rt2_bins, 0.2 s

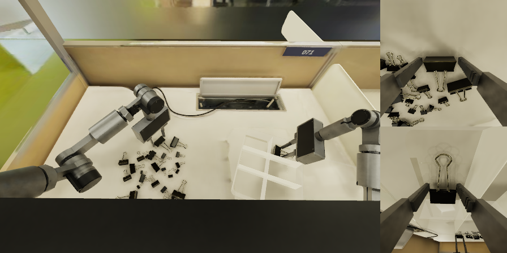R 481 -403 27, 12 27 -96, -93 36 -2, 48. L 548 162 18, 0 -1 -100, 78 -63 1, 64. Base. Head 0 54. Camera 147 -1 694, 58 2 -82, 1 -100 -1

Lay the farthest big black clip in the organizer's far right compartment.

0 128 128 126 128 129 128 79 128 128 127 128 128 128 191 128 128 128 128 128
